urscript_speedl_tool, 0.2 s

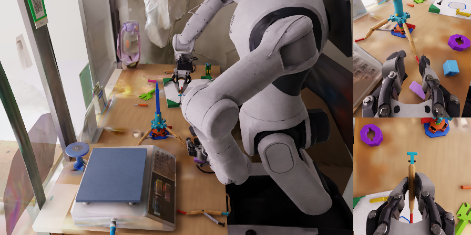R 20 722 1225, -6 71 -70, -100 -3 6, 12. L 60 754 892, -49 25 83, 86 0 51, 23. Camera 825, 0 58 82, 100 0 0

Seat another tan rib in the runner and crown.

speedl(in_tool([0.073, 0.042, 0.102, -0.33, 0.01, 0.30]), a=5) # right
rq_move(255) # right
speedl(in_tool([0.000, 0.000, 0.000, 0.00, 0.00, 0.00]), a=5) # left
rq_move(204) # left
